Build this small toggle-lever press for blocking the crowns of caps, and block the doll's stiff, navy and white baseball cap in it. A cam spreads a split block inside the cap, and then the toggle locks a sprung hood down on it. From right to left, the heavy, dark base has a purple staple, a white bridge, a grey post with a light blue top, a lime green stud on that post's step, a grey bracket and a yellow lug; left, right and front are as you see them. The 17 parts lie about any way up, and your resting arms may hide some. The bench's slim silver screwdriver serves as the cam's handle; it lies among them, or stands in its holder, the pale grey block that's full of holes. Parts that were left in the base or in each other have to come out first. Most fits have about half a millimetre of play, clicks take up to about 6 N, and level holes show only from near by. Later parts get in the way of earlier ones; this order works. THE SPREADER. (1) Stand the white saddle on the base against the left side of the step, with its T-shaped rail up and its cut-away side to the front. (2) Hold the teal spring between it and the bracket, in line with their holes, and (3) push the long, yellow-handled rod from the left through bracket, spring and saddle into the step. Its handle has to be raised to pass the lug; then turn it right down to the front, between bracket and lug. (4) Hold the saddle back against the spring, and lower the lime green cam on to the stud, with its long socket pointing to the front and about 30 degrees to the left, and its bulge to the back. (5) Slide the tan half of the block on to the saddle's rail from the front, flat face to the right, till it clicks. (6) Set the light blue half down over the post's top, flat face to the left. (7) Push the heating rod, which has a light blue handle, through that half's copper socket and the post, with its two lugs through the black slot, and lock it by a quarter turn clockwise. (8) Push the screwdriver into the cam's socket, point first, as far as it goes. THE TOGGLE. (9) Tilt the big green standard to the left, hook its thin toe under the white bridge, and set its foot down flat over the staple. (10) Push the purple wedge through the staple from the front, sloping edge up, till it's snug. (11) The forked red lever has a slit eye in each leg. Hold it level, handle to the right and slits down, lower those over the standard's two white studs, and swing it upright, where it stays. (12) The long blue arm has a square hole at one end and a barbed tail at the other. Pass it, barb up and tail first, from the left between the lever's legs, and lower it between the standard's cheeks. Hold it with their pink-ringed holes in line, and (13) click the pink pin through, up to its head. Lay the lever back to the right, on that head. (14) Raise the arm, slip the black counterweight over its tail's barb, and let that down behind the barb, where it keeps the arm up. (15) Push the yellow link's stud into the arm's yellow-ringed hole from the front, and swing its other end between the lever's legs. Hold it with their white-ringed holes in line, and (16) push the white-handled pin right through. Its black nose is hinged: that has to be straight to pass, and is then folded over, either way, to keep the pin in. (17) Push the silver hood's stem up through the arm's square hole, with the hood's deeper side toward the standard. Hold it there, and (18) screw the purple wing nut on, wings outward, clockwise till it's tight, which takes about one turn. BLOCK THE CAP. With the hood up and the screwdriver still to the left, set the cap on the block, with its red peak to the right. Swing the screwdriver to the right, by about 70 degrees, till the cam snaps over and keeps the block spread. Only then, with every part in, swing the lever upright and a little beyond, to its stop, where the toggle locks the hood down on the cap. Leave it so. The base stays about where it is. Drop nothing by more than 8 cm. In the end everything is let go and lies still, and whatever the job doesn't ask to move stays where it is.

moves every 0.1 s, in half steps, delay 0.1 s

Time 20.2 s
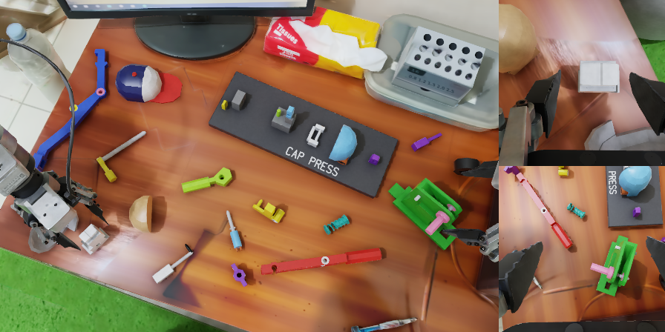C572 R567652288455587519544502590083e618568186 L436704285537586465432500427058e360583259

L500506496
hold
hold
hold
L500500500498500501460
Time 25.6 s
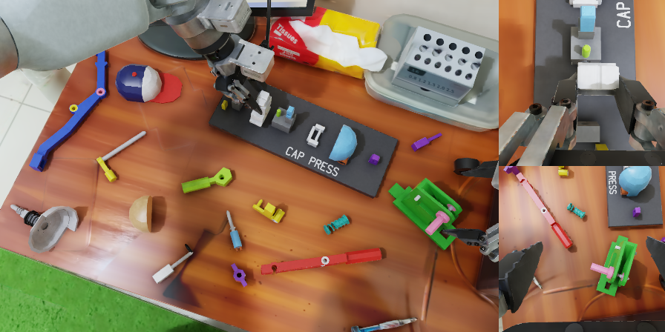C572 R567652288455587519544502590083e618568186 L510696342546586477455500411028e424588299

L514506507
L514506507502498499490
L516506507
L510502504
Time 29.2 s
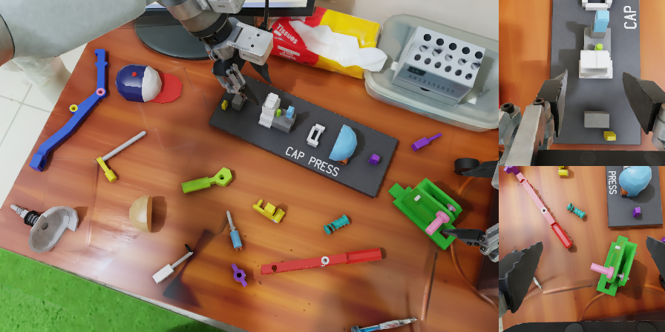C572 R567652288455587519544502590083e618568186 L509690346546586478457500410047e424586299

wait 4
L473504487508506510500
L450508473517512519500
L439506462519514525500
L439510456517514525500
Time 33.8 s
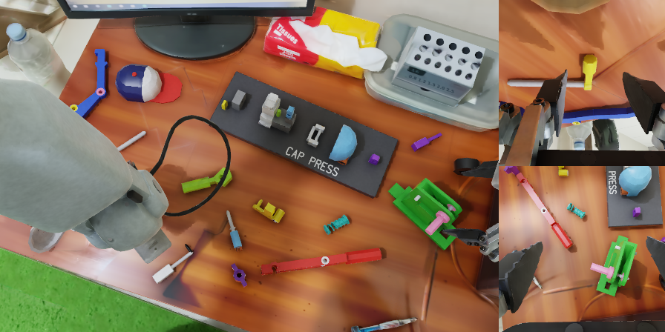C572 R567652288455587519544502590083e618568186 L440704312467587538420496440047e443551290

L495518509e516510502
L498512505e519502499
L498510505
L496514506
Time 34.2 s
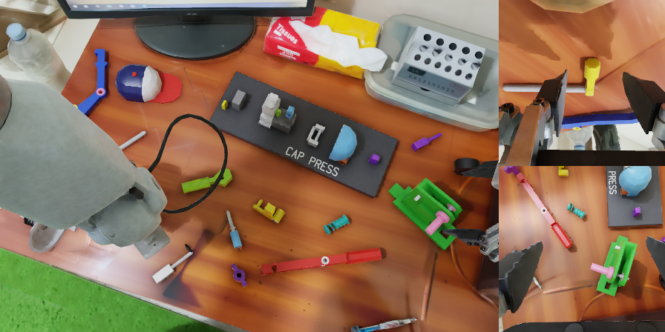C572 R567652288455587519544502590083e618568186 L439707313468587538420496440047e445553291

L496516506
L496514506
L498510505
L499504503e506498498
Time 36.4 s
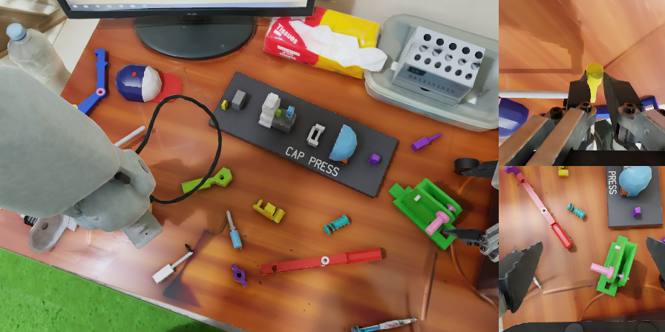C572 R567652288455587519544502590083e618568186 L439702314473591533421499439013e440546287

L500490504482486473490
L501492508482488473490
L499494507482488473490
L499492509482486473490e410506485
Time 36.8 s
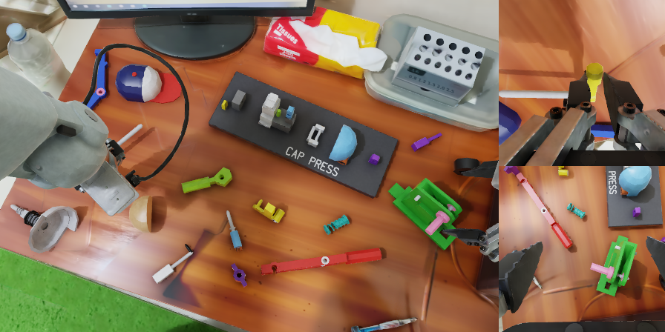C572 R567652288455587519544502590083e618568186 L440700313493599516428506431013e422541283

L499492509480486473490e412512486
L502492510482488473490
L500492511482488473490
L499492509482486473490
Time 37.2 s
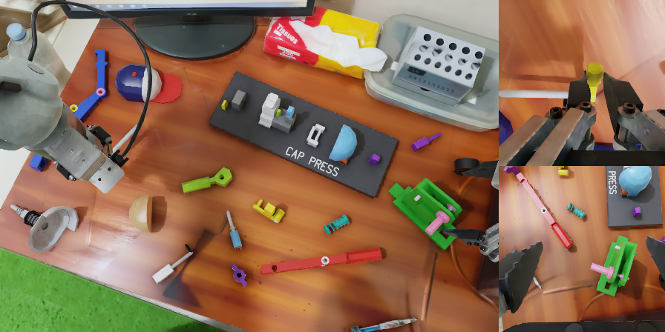C572 R567652288455587519544502590083e618568186 L441699313510599503434509425013e408543281

L498492512482486473490
L500494511482488473490
L499496509480488473490
L499496507480486472490
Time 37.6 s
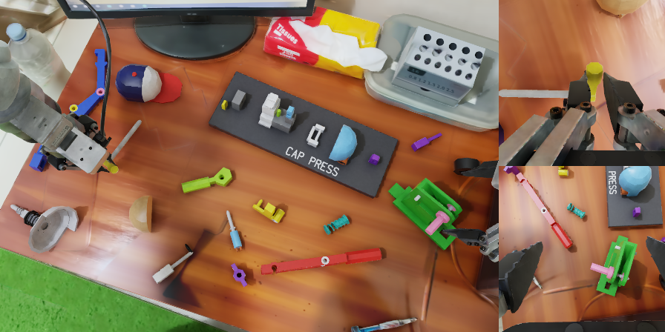C572 R567652288455587519544502590083e618568186 L443697314530595491443510419013e396549279

L500494511482486471490e444554495
L499496509482488473490
L502494510482488473490
L502494510480488473490
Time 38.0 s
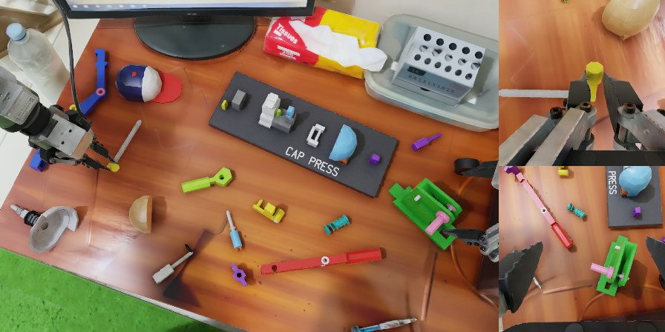C572 R567652288455587519544502590083e618568186 L444695314553582480453509412013e385562278

L499496509480488473490e449576491
L499498507482488473490e446584485
L499496509482486471490
L501496508482488471490
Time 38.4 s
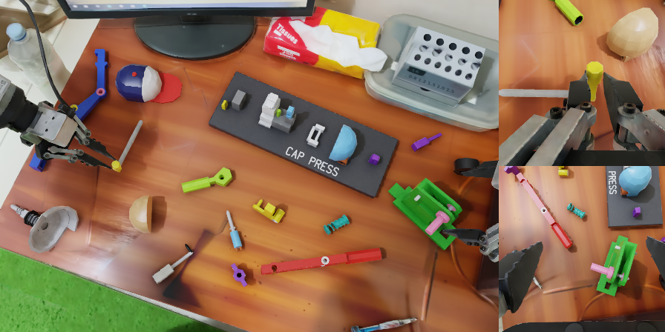C572 R567652288455587519544502590083e618568186 L445694315571566474462504407013e378575278

L499498507480488473490e481574495
L496500506480488473490e477580490
L497496510482486473490
L497500508489492485490
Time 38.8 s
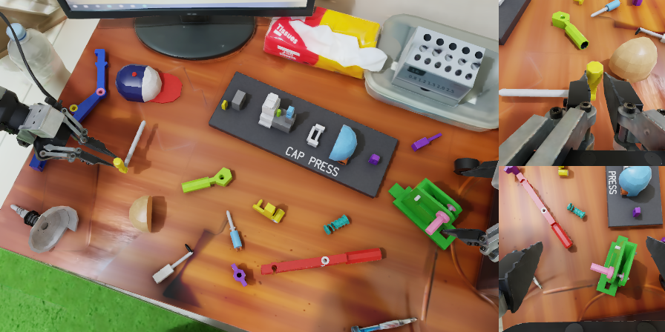C572 R567652288455587519544502590083e618568186 L446692315583548473470498405013e376587278

L494506502
hold
hold
hold
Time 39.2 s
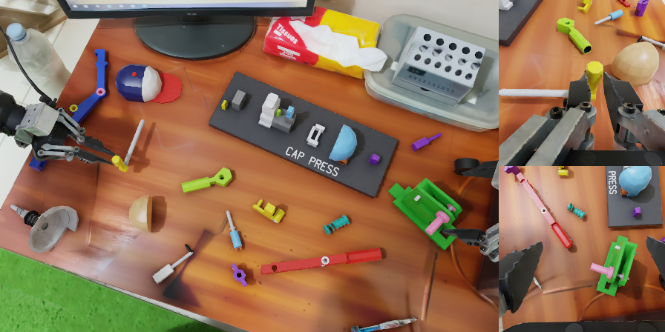C572 R567652288455587519544502590083e618568186 L446693316586544473472496404013e376591278

hold
L500512500502500504490
L500522500503500507490
L499524498503500507490
L501518497502500506490e486516486
L501516497500500506490e482520483
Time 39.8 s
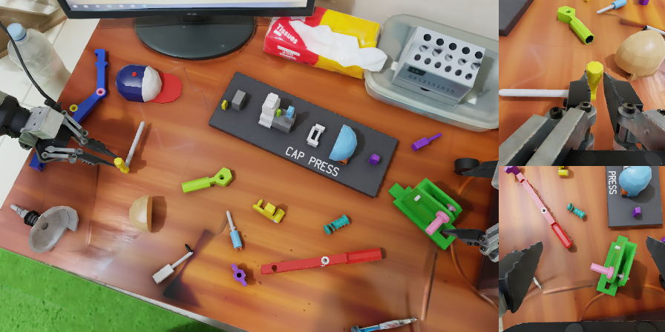C572 R567652288455587519544502590083e618568186 L446697316583549474472497404013e377591278

L501510502
L503512501
L500516500
L500512500
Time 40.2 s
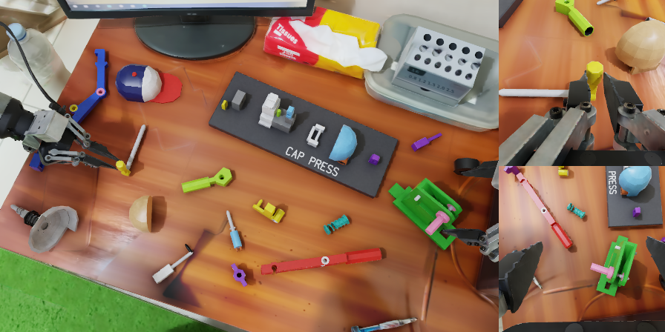C572 R567652288455587519544502590083e618568186 L446700316582550474472496404013e375594277

L499506503e493512492
Le492510490
L496502500
L495502498
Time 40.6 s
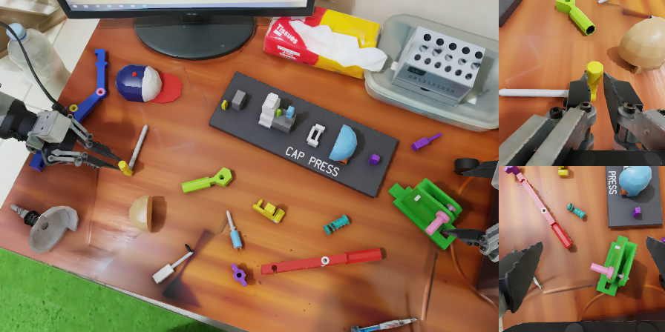C572 R567652288455587519544502590083e618568186 L446700316583550474472497404013e375596276

L496502500
L497502499
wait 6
L500502500500500500520
L500500500500500500520
L500498500500500500518
L504494505501500497507
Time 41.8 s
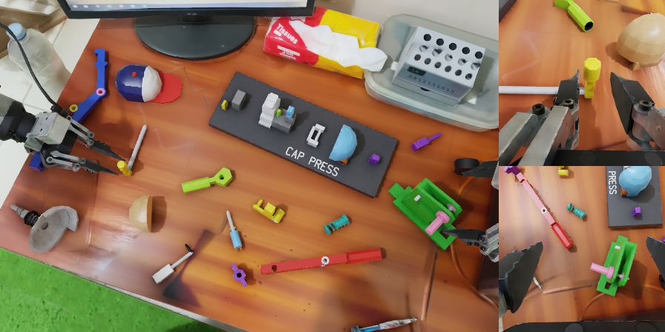C572 R567652288455587519544502590083e618568186 L445701316582551474472496404028e374596276

L494488507
L481484508
L465466514
L453450522
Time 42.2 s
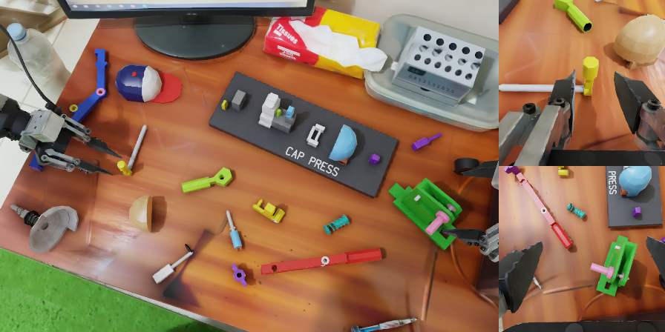C572 R567652288455587519544502590083e618568186 L442698316582550473471496404032e373595275

L469464519e481496480
L489486511e489502489
hold
hold
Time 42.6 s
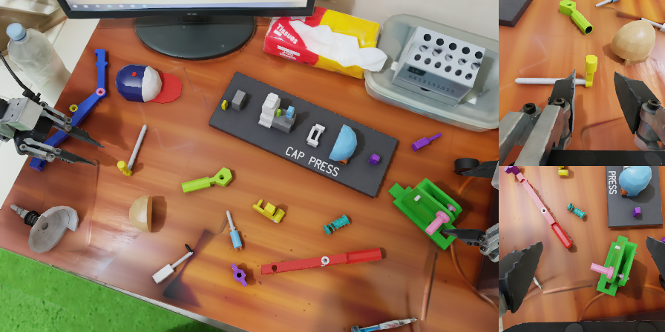C572 R567652288455587519544502590083e618568186 L438694318583550474472497404032e371594272

hold
L504500498503500514511
L507500497508502529511
L520490496510502530509
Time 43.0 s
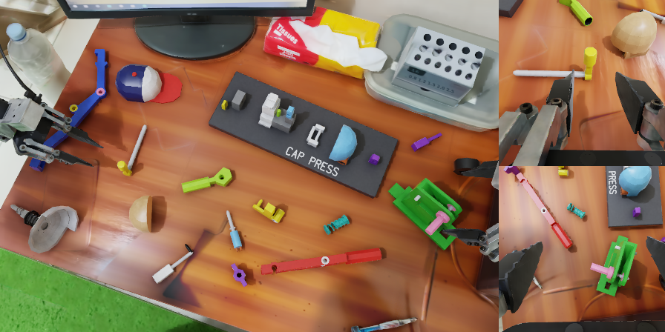C572 R567652288455587519544502590083e618568186 L436695319576560476473496404040e369591270

L525488492511502528500
L523490488510502530500
L524490490510504530500
L524490490510504529500
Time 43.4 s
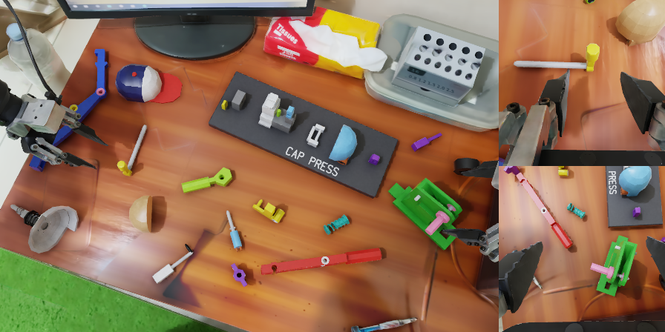C572 R567652288455587519544502590083e618568186 L439694318562576480473497404043e365584266

L520492490508502531500
L521508489505502517500
L528518489
L515528489
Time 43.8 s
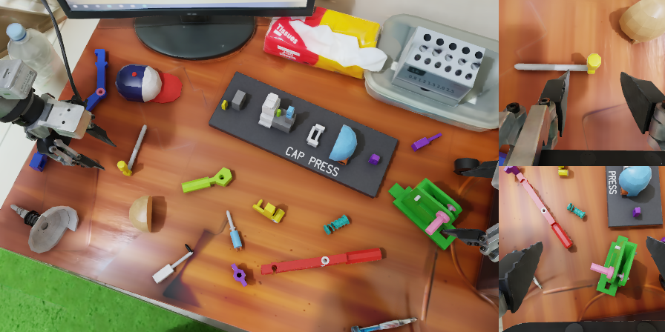C572 R567652288455587519544502590083e618568186 L442695317549586484473497404043e365581266

L514522492
L513516495
L511514495
L509512496
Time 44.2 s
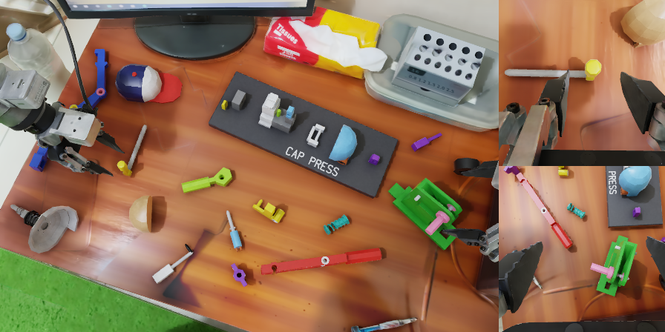C572 R567652288455587519544502590083e618568186 L445699316549586484473497404043e367582268

L507512497
L507512497
L507512497
L506508498
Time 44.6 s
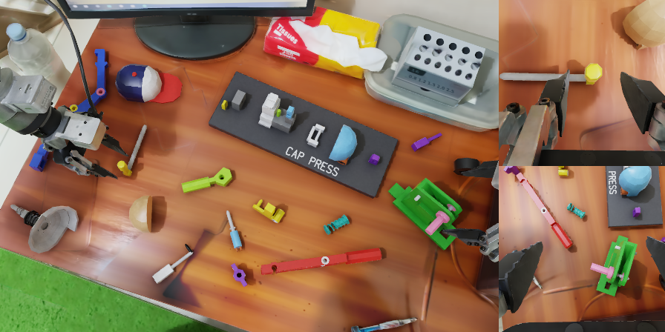C572 R567652288455587519544502590083e618568186 L446702316549586483473497404043e368582269

L504502498
hold
hold
L503500501500500500460
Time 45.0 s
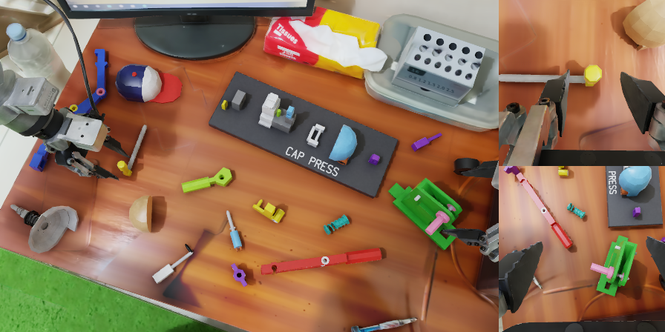C572 R567652288455587519544502590083e618568186 L446702315549586483473497404043e368582270

L503500501500500500460
L501500502500500500466
L500500500500500500485
L500500500500500500487
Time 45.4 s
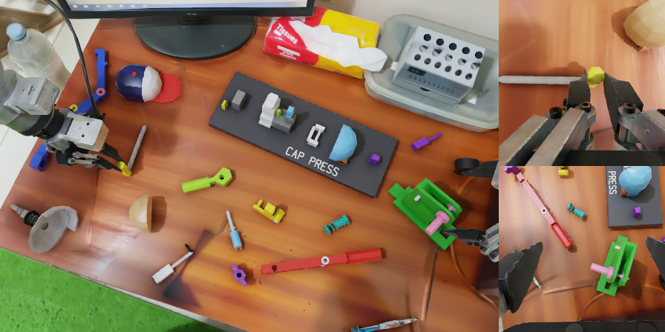C572 R567652288455587519544502590083e618568186 L446702316549586483473497404013e368582269

L500500500500500500487
L500500500500500500487
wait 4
L501468502
L501436502
L511438515507516501490
L516460524514530503490
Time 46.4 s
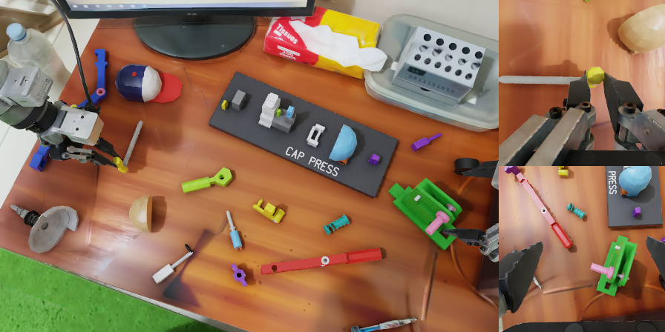C572 R567652288455587519544502590083e618568186 L446694316547586482469497405013e368580269

L518476529518536506490
L514486529516534507490
L517490530516534507490
L514494533516534507490
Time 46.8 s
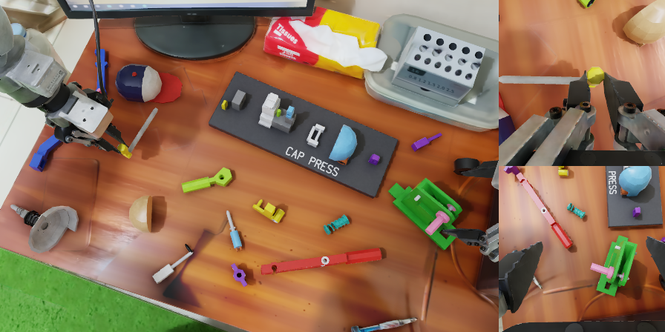C572 R567652288455587519544502590083e618568186 L449691321540590482448505415013e373577273

L516496533516536507490
L516498534516536507490
L519500535516534507490
L520500537516534507490
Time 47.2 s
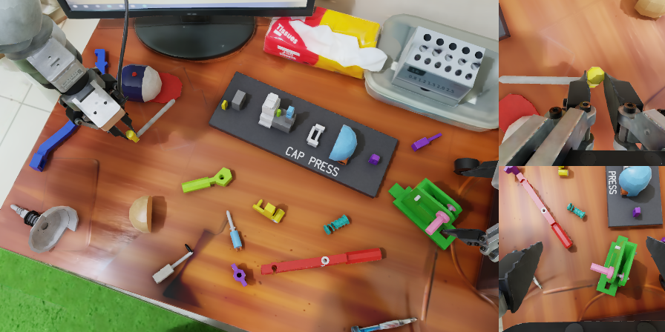C572 R567652288455587519544502590083e618568186 L453691328529594483426511434013e382574280

L520502537515534505490
L520502539515534505490
L519504540516534507490
L521502541516534507490
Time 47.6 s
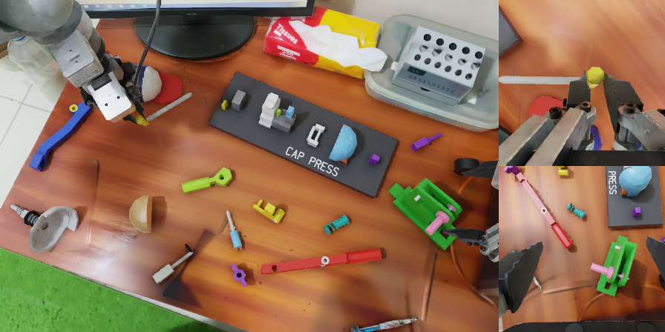C572 R567652288455587519544502590083e618568186 L456691334522597486412514454013e389573285

L520504539516534507490
L520504539516534507490
L521506537515536505490
L521506537515536505490
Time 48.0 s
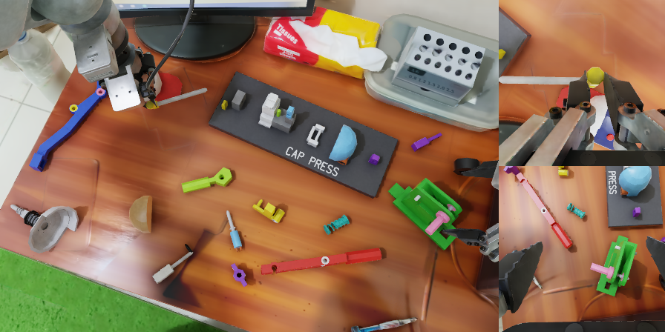C572 R567652288455587519544502590083e618568186 L460692343514599494402513483013e398572290

L521506535515534505490
L522506532515534505490
L519508531516534507490
L518510529516534507490
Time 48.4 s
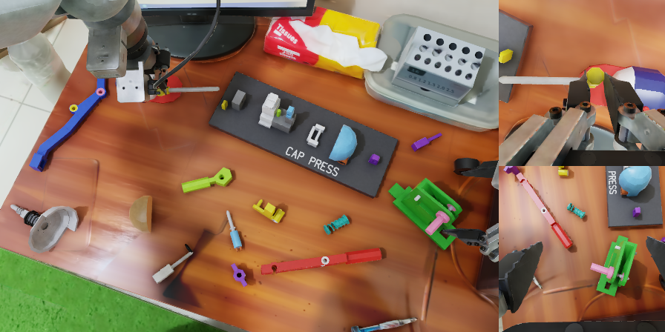C572 R567652288455587519544502590083e618568186 L463694350509600502401508509013e403573292

L520512527513534505490
L515512522512530504490
L511508515510520503490
L507508508505514502490e524484505
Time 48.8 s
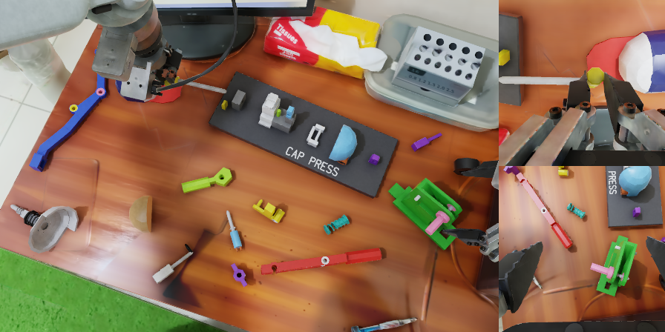C572 R567652288455587519544502590083e618568186 L466696355506599509404504529013e406574294

L509510507505514502490e530480505
L504506516506512504490
L502506514505510502490
L505508513505512502490
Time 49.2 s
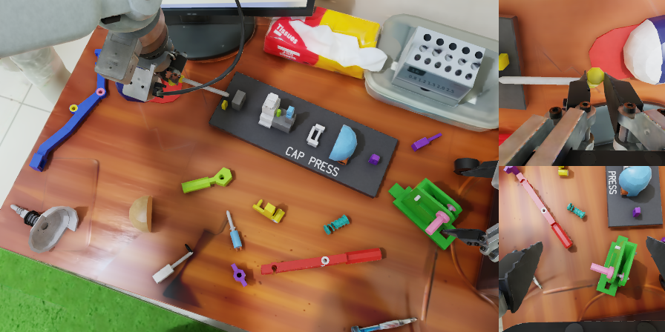C572 R567652288455587519544502590083e618568186 L467698357506599512407501538013e410572294

L506510508505510502490e528484504
L506504504e525482503
L500498504
hold
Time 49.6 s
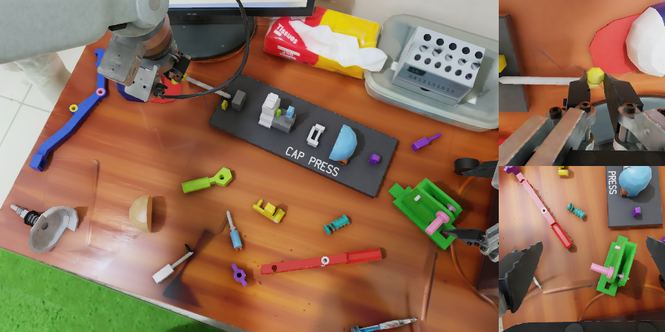C572 R567652288455587519544502590083e617568186 L468699358505599514410499543013e414571295

hold
hold
R487524501500484500467
R473550502500470500467
R468568500498464501474
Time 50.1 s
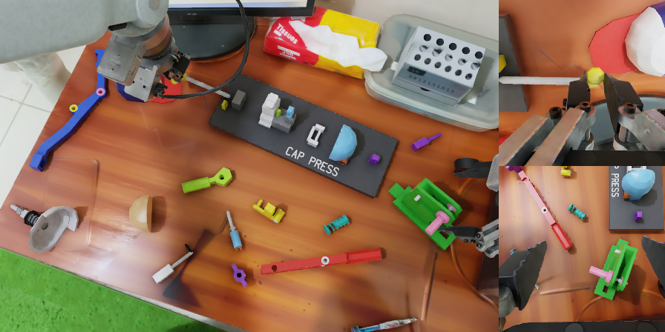C572 R564656289453587515533502594059e617568191 L468699358505599514410499543013e414571295

R468570502498464501491
R484544502498480501500
R484542502500480500500e494522539
R476554505500474500500
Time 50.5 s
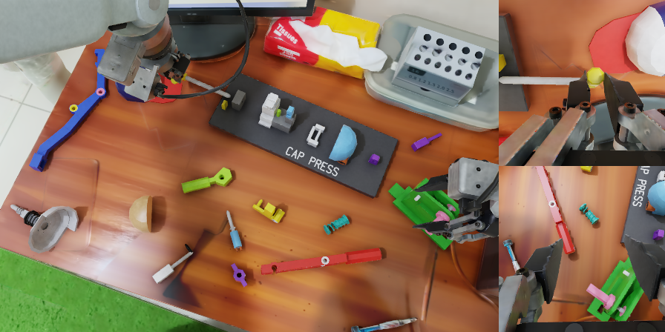C572 R560665289451587506516502599051e615569201 L468699358505599514410499543013e414571295

R473550502498478501500
R476550504500478500500
R473558507502474499500
R473554502500476500500
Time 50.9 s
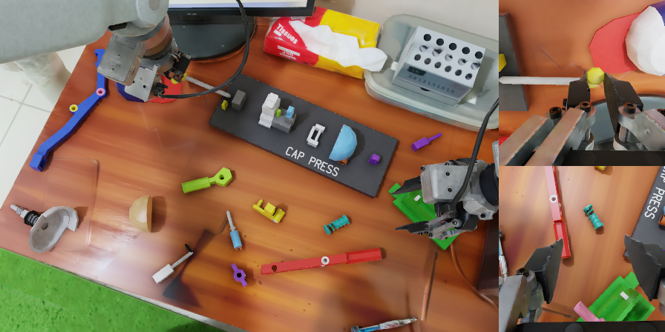C572 R555675290451587498498501600051e613573211 L468699358505599514410499543013e414571295

R474552504500476500500
R473558507500472500500
R476550504500478500500e481538544
R481544506500480500500e483538537
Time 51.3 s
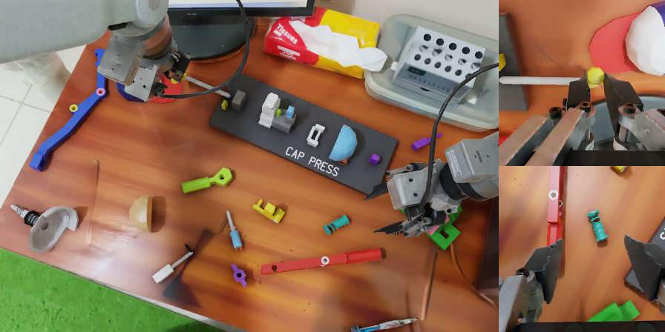C572 R549686290452587489480501598051e608578222 L468699358505599514410499543013e414571295

R479540506501478502500
R478540505501478502500
R490526502500488500500
R493520503500490500500
